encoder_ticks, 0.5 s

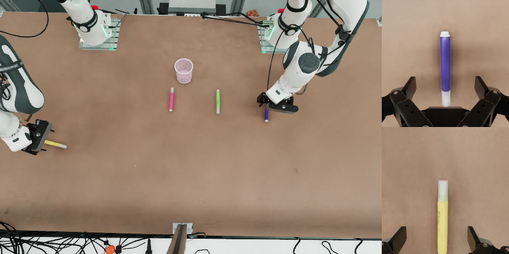R joints -18 34 8 -109 -9 142 -82, 615 -637 34, -2 0 -100, 97 -22 -2, 89. L joints -8 14 -5 -148 4 162 -9, 426 412 36, 1 0 -100, -16 -99 0, 89. Camera 840 26 932, -32 0 -95, -1 100 0
1847,2440,2138,810,1942,3665,1119,89,1959,2206,1986,362,2096,3887,1941,89

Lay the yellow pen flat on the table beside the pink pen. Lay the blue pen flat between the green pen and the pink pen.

1850,2470,2132,818,1934,3701,1124,89,1947,2247,1998,379,2109,3909,1916,89
